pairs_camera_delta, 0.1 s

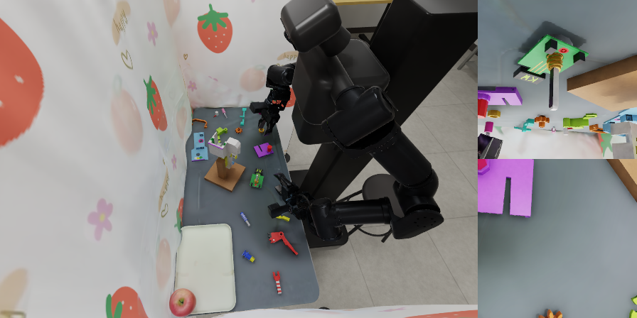R 128 -148 1156, -27 67 69, -41 -73 55, 50. L 174 99 1004, -40 -44 80, -15 -83 -53, 64. Camera 956, 0 -56 -83

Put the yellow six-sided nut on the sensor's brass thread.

R: position x=+5 y=-20 z=+18 rotation rx=+1.3 ry=+4.6 rz=+4.8 grip=-1 | L: position x=+0 y=+0 z=+0 rotation rx=-0.1 ry=+0.0 rz=+0.1 grip=-1
